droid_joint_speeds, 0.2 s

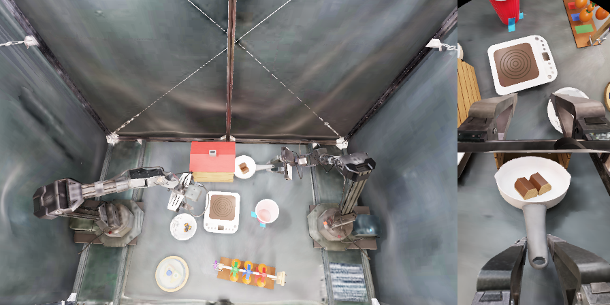R joints -73 19 46 92 58 -152, 273 -200 44, 1 88 -48, 100 0 1, 20. L joints 22 -17 35 -26 49 54, 60 131 172, -18 -49 -85, -94 33 0, 46. Camera -226 7 1233, 43 -1 -90, 2 -100 2

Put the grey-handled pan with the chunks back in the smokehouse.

[0.28, 0.04, -0.10, 0.22, -0.12, 0.05, 1.00, 0.00, 0.00, 0.00, 0.00, 0.00, 0.00, 0.32]
